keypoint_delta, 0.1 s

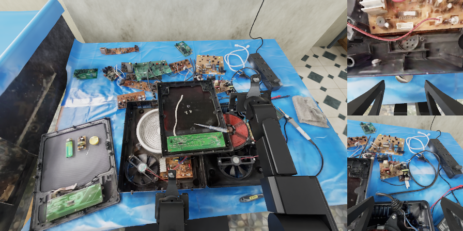R 295 509 392, 10 52 85, 99 -14 -2, 99. L -3 630 9, 0 98 21, 100 0 0, 59. Base. Camera 673, 0 87 50, 100 0 0

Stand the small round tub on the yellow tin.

R500500500 L500502501496500500505500500
